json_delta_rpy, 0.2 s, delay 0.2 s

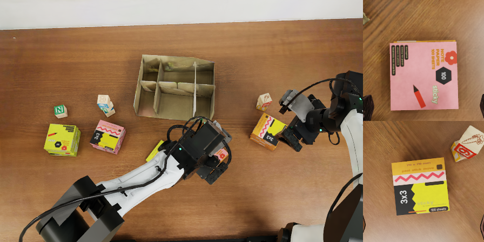R 315 -276 131, 28 34 -90, 75 -66 -2, 100. L 254 -50 60, 28 -34 -90, -75 -66 2, 100. Camera 32 33 899, 37 -2 -93, -3 -100 1

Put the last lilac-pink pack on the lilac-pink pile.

{"left": {"position": {"x": -0.2, "y": 0.3, "z": 0.1}, "grip": 1.00}}
